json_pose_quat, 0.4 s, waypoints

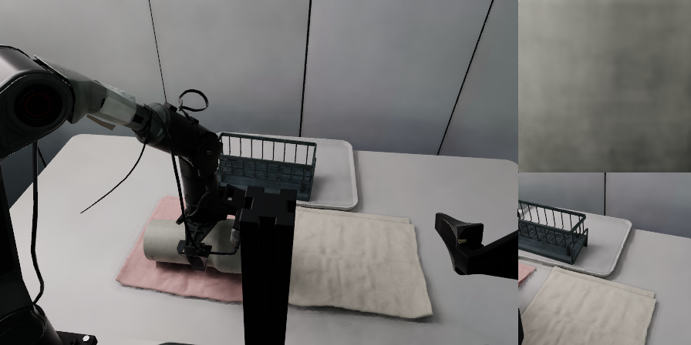R 121 -258 293, 89 26 -36, 29 -96 2, 100. L 245 117 58, 0 0 -100, -100 5 0, 100. Camera -223 -34 614, 77 9 -63, 12 -99 0
{"right": {"position": [0.121, -0.258, 0.293], "rotation": [0.074, -0.816, -0.128, -0.559], "gripper": 0.100}, "left": {"position": [0.245, 0.117, 0.058], "rotation": [0.001, -0.689, 0.725, -0.001], "gripper": 0.100}}

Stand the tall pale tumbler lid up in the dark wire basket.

{"left": {"position": [0.243, 0.121, 0.053], "rotation": [0.002, -0.693, 0.721, 0.005]}}
